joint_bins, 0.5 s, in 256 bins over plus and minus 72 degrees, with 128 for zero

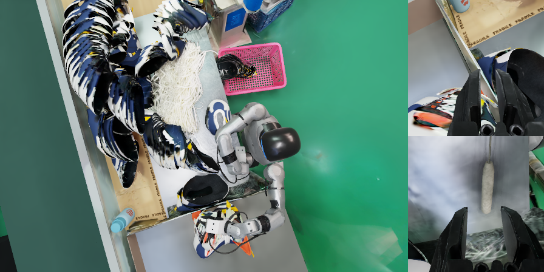R joints -98 5 81 13 -33 -58 55, 135 109 51, 2 11 -99, -96 29 1, 32. L joints -101 91 -68 10 -76 58 -29, 364 243 267, 77 -30 -56, -43 -90 -12, 14. Camera 263 -59 1322, -1 -4 -100, -96 28 0

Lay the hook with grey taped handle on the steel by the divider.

118 122 123 128 140 123 131 98 128 128 128 128 128 128 128 43
